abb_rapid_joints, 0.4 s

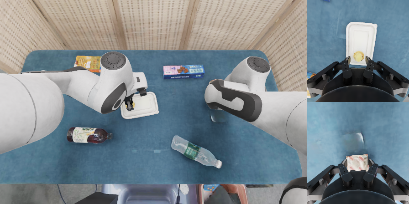R joints -3 33 0 -116 0 148 133, 600 -284 26, 0 0 -100, 2 100 0, 69. L joints 7 23 -18 -128 14 150 1, 537 139 62, 1 0 -100, -93 -37 -1, 52. Camera 287 1 760, 35 3 -94, 12 -99 1
T_ROB_R: MoveAbsJ [-3.3,32.5,0.1,-115.5,0.0,148.3,132.9], vmax, fine, tool0;
T_ROB_R: g_MoveTo 69.3;
T_ROB_L: MoveAbsJ [7.1,22.7,-17.9,-128.0,14.2,149.6,1.4], vmax, fine, tool0;
T_ROB_L: g_MoveTo 52.0;

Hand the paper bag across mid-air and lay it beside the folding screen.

T_ROB_R: MoveAbsJ [-2.0,22.4,0.9,-118.7,0.2,141.4,131.3], vmax, fine, tool0;
T_ROB_R: g_MoveTo 52.0;
T_ROB_L: MoveAbsJ [15.8,15.8,-24.7,-130.1,3.0,145.1,21.0], vmax, fine, tool0;
T_ROB_L: g_MoveTo 85.0;
